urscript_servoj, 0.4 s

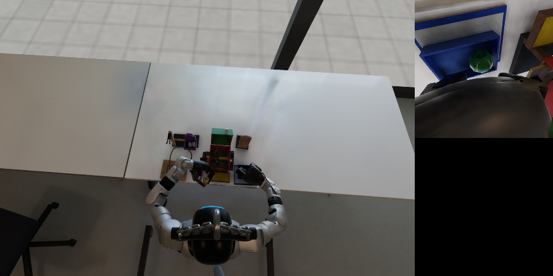R joints -21 -49 28 31 -93 -22 -62, 320 -179 59, 51 23 -83, 7 95 31, 44, tips -30 53 136, -31 102 127, -56 38 53. L joints -47 37 -38 4 -5 9 -62, 224 32 145, -86 -29 -41, 41 -88 -25, 16, tips 28 71 127, 28 93 123, 58 42 50. Camera 26 15 1137, 40 1 -92, 3 -100 0
servoj([-0.3592, -0.8581, 0.4841, 0.5418, -1.6245, -0.3829, -1.0864]) # right
rq_move(137) # right
set_thumb([-0.030, 0.053, 0.136]) # right
set_index([-0.031, 0.102, 0.127]) # right
set_middle([-0.056, 0.038, 0.053]) # right
servoj([-0.8267, 0.6495, -0.6696, 0.0713, -0.0918, 0.1647, -1.0863]) # left
rq_move(213) # left
set_thumb([0.028, 0.071, 0.127]) # left
set_index([0.028, 0.093, 0.123]) # left
set_middle([0.058, 0.042, 0.050]) # left

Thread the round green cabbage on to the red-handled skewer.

servoj([-0.3600, -0.8621, 0.4911, 0.5484, -1.6268, -0.3756, -1.0880]) # right
rq_move(120) # right
set_index([-0.030, 0.102, 0.127]) # right
set_middle([-0.056, 0.039, 0.053]) # right
rq_move(255) # left
set_index([0.029, 0.094, 0.123]) # left
